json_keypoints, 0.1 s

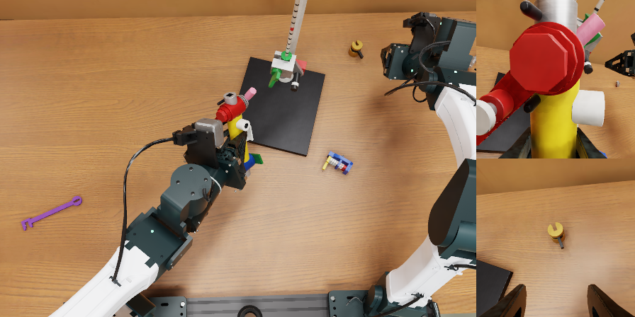R 521 -313 168, 72 13 -68, 3 -99 -16, 44. L 306 35 252, 84 -48 -25, -36 -84 41, 28. Camera 34 43 928, 32 -1 -95, -3 -100 0
{"right": {"points": [434.9, -329.2, 250.0, 520.6, -281.7, 173.6, 522.3, -345.1, 163.1]}, "left": {"points": [205.2, 93.1, 282.6, 297.4, 15.4, 261.8, 314.5, 55.5, 242.4]}}

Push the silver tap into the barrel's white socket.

{"right": {"points": [451.0, -353.7, 262.6, 545.6, -321.2, 188.7, 539.1, -385.8, 180.8]}, "left": {"points": [205.9, 95.0, 256.2, 295.7, 25.0, 217.1, 304.1, 42.1, 210.9]}}
